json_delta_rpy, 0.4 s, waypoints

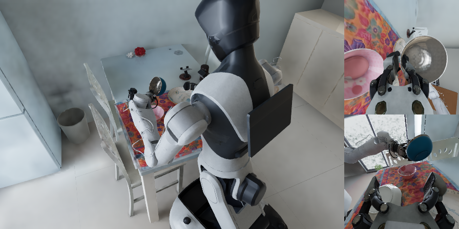R 398 -158 206, 36 93 10, 93 -34 -17, 119. L 535 5 172, 53 -73 -43, 6 -48 88, 4. Camera -378 630 1054, 55 -47 -69, -65 -76 0

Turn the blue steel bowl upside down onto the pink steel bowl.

{"right": {"position": {"x": -0.6, "y": 0.3, "z": -0.9}, "rotation": {"roll": 0.0, "pitch": 0.1, "yaw": 0.0}, "grip": 1.00}, "left": {"position": {"x": -66.2, "y": -62.2, "z": -12.3}, "rotation": {"roll": -22.0, "pitch": -0.9, "yaw": -7.1}, "grip": 0.00}}
